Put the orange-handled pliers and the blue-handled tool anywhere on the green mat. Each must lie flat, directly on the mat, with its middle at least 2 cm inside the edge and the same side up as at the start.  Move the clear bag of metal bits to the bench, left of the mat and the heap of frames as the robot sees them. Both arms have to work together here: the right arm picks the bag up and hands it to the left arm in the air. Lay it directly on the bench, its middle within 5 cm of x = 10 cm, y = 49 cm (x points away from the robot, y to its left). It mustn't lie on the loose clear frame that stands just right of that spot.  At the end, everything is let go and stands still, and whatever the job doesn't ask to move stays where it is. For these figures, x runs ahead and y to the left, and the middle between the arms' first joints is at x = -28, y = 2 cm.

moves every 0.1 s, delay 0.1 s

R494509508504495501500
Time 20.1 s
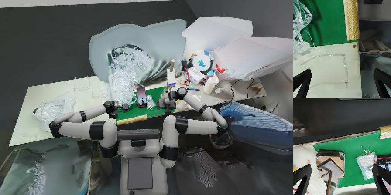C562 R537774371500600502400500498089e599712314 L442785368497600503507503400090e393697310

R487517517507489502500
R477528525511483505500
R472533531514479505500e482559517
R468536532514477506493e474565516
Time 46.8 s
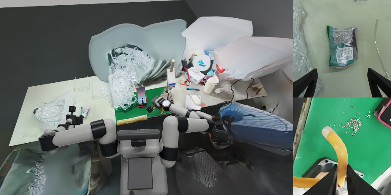C562 R523806398499597524436481575013e587729326 L369797366503576565600501494072e391689291

R484515546
R488518535
R491519526
R493517517
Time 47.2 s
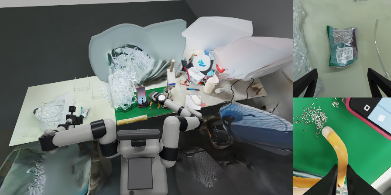C562 R518814411500597524436481575013e578738333 L369797366503576565600501494072e391689291

R496514513
R498507508502500501514
R499501506502500501513
R501500503501500500511
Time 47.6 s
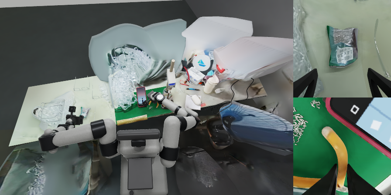C562 R517818414498597525436480574023e574741335 L369797366503576565600501494072e391689291

R502500502
R503500502
R503500502
R502500502
R502500502
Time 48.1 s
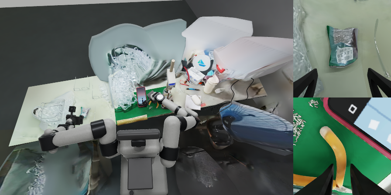C562 R517818414499597525436480574024e574741335 L369797366503576565600501494072e391689291

hold
hold
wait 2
R501487495
R502474490
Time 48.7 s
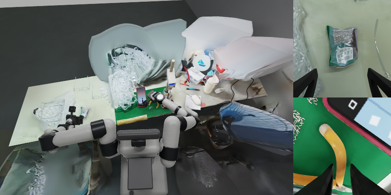C562 R517817414498596526436479574024e576740334 L369797366503576565600501494072e391689291

R510467474
R520468461
R535476452498501498500
R545481453498501497500
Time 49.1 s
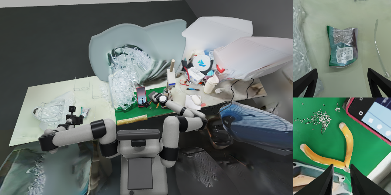C562 R522803402497596527435477573024e586730327 L369797366503576565600501494072e391689291

R559489467498502495508
R567497477497502494508
R571499491498503494508
R570497501500505494505
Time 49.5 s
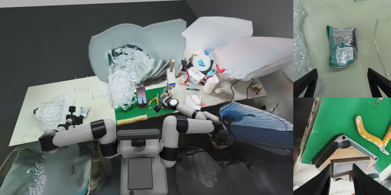C562 R547800394504597526436483575032e596715317 L369797366503576565600501494072e391689291

R568499512503507494506
R563499518505508494505
R561499526506510494500
R557501528507510494500
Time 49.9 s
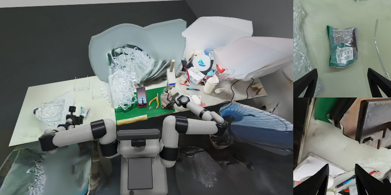C562 R575800403516594531443483581038e597711315 L369797366503576565600501494072e391689291

R550503535507513493500
R540505540507515493500
R528509545507519494500
R521512547506522494500
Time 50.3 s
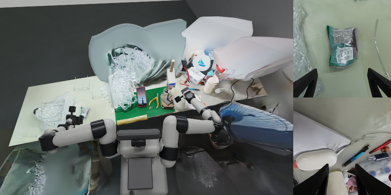C562 R596800420535586537460478589038e593720322 L369797366503576565600501494072e391689291

R511516548505521495500
R504518549504519496500
R498515540503511498500
R492515529502504501500
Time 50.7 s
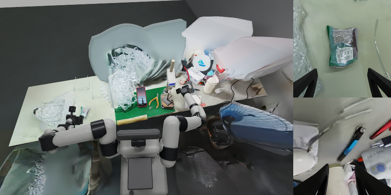C562 R603808437551581530483475595038e579735335 L369797366503576565600501494072e391689291

R492509516
R495501506
R496495505
R498495504
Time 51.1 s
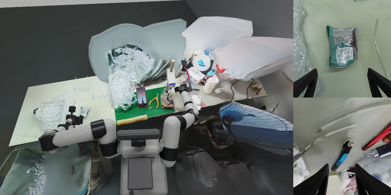C562 R602812440550581530484475595038e572737341 L369797366503576565600501494072e391689291

R498495504
R499495504
R499496503
R499497502
hold
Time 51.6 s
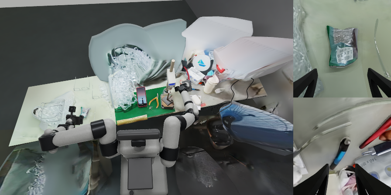C562 R601811441550581531483474595038e572737341 L369797366503576565600501494072e391689291

hold
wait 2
R500506501
R500512503
R498516503
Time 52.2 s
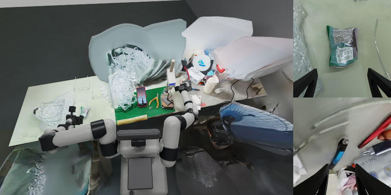C562 R603812441551580531484474595038e570737342 L369797366503576565600501494072e391689291

R495515503
R495510504
R496507503
R497506502
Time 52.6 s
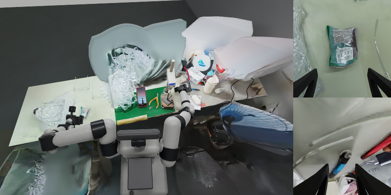C562 R602816442550581531484474595038e565738345 L369797366503576565600501494072e391689291

R497506501
R498505501499500500495
R498505500499500500495
R496506500500500501492
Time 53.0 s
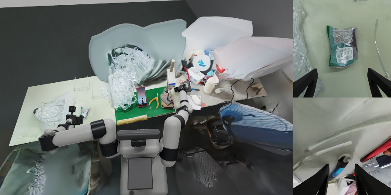C562 R602817443551581531484474595034e562738347 L369797366503576565600501494072e391689291

R497506499500499500492
R499506496497499501492
R499505493495499501493
R499505491494500502495
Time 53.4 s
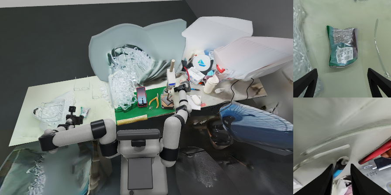C562 R601818443550581531482475595022e561738348 L369797366503576565600501494072e391689291

R499505490494500502500
R499504491494500503500
R501504490493499502500
R501505489493500502500
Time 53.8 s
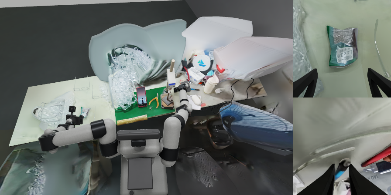C562 R600818442547584526480481596020e562736348 L369797366503576565600501494072e391689291

R502505488493501502500
R503505488493501502500
R503505488493500502500
R502505489493500502500
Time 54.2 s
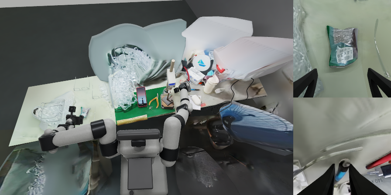C562 R600818439545587521480487597020e562735349 L369797366503576565600501494072e391689291

R501504489493500502500
R501504491495500501495
R499505494497500500495
R500504495498501500492
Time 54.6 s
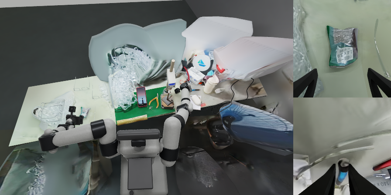C562 R601818438544588517480491598016e562735349 L369797366503576565600501494072e391689291

R499504495498501500493
R499504495498501500495
R500505495498501500495
R501503496499501501506
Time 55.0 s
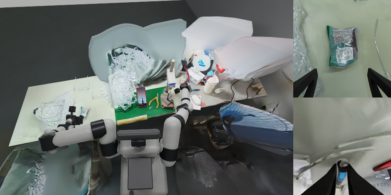C562 R601818437544588516480492598015e562735349 L369797366503576565600501494072e391689291

R500503497
R499502498
R500502498
R500502498
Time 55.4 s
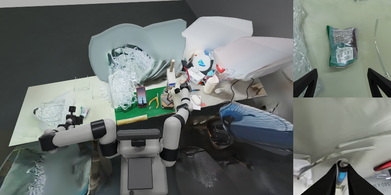C562 R601818437544589516480492598015e562735349 L369797366503576565600501494072e391689291

R500502498
R500502499
R500502499
R500502498
R500502498
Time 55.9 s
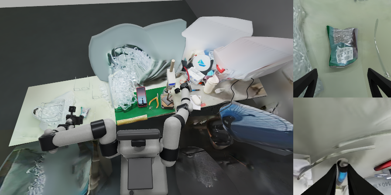C562 R601818437544589516480492598015e562735349 L369797366503576565600501494072e391689291

R500502499
hold
R500502499
hold
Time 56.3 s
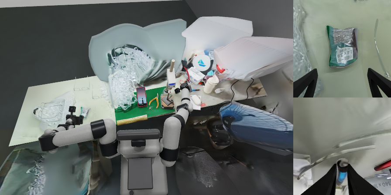C562 R601818437543589516481492598015e562734349 L369797366503576565600501494072e391689291

hold
R499496499
R499490499
R500477498501499500500
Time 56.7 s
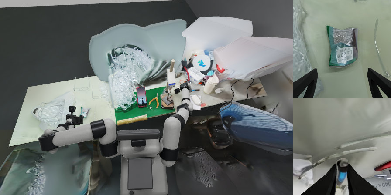C562 R600818436543589515480493598015e565732348 L369797366503576565600501494072e391689291

R500464499503497500500
R501452498507490500500
R505444497511485500500
R498455480511488500500
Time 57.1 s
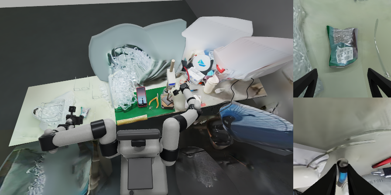C562 R594809431537590524465490593015e578721339 L369797366503576565600501494072e391689291

R489468464508492500500
R475478457506493501500
R471479460506494501500
R463478470506495500500
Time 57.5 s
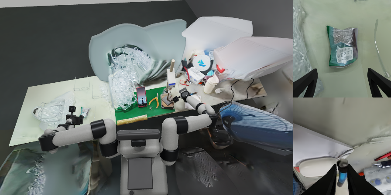C562 R585804410533589531456486589015e590710325 L369797366503576565600501494072e391689291

R457480475506497500500
R448484481505498500500e502499493
R441488485503498500500e498508502
R439492489503499500500
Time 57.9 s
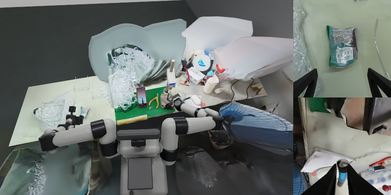C562 R567801398533588535454483587015e592708322 L369797366503576565600501494072e391689291

R435496488
R430494493502499500500
R429492496502499500500
R429491500502500501500
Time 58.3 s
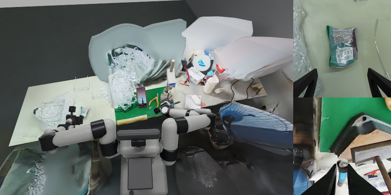C562 R543804389535588531455486588015e584716330 L369797366503576565600501494072e391689291

R430492501501500501500
R430493501501500500500
R428493501501500500500
R427493501501500500500
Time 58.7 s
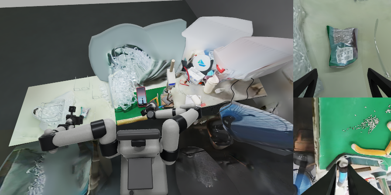C562 R517805385538589527458491590015e567723343 L369797366503576565600501494072e391689291

R428492500501500500500e433497532
R428494499501500501500e431495526
R429495499500500501500
R439504500
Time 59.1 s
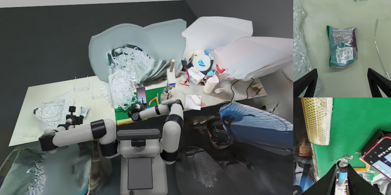C562 R491806383540588524459493591015e542726352 L369797366503576565600501494072e391689291

R449513499500500501500
R464518497e460510497
R473517499e469507496
R482509504503498501500
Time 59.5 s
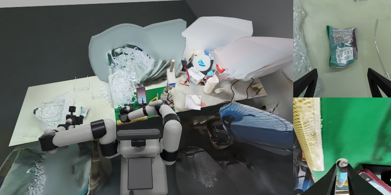C562 R478814381541588522461496592015e526731352 L369797366503576565600501494072e391689291

R489505504503499502500
R495503504
R498501506e495494501
R497498506e494490502
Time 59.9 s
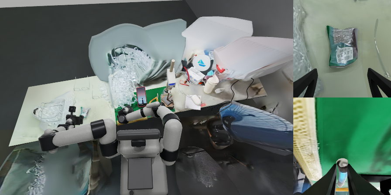C562 R476818380540589522461495592015e523733351 L369797366503576565600501494072e391689291

R496496506503498500500
R497495506503498500514
R498495506502499501512
R498495506502499501507
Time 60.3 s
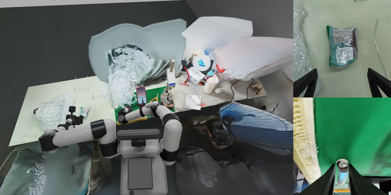C562 R475818381540589523460494591026e521731351 L369797366503576565600501494072e391689291

R497496505
R497495505
R498496504
R498497502
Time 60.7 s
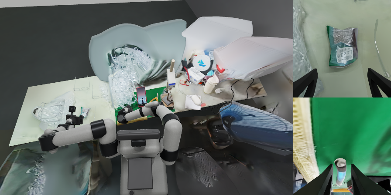C562 R475817381539589524459493591026e521731351 L369797366503576565600501494072e391689291

R499499502
hold
hold
hold
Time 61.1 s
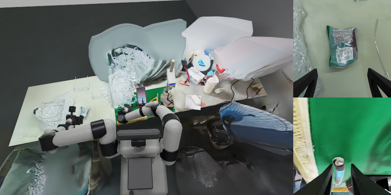C562 R474817381539589525459493591026e522729352 L369797366503576565600501494072e391689291

hold
R501489499
R501478497
R507468493500494500500
R515465489499489499500
R520471491499490498500e521462506
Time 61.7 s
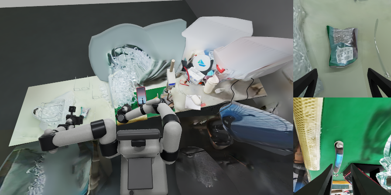C562 R474805379534589529450491586026e525722354 L369797366503576565600501494072e391689291

R520477494500492498500e517466503
R511487499502495499500
R506496500
R505502500
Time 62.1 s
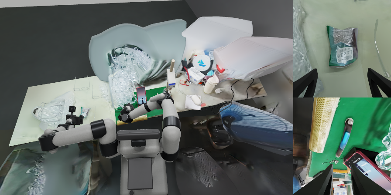C562 R479799377533589532444492582026e530712355 L369797366503576565600501494072e391689291

R503502500
R503502500
R503502500
R502502500
hold
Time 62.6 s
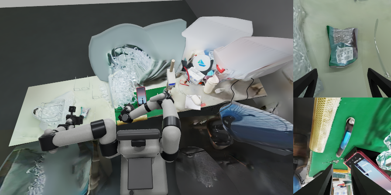C562 R479799377534589532444492583026e530712355 L369797366503576565600501494072e391689291

hold
hold
hold
hold
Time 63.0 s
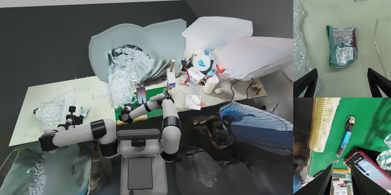C562 R479799377534589532444492583026e530712355 L369797366503576565600501494072e391689291

hold
hold
hold
hold
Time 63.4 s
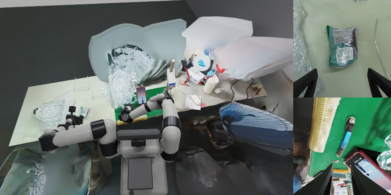C562 R479799377534589531444492583026e530712355 L369797366503576565600501494072e391689291

hold
hold
hold
hold
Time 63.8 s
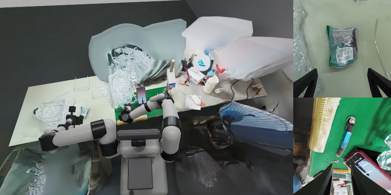C562 R479799377534589531444492583026e530712355 L369797366503576565600501494072e391689291

done
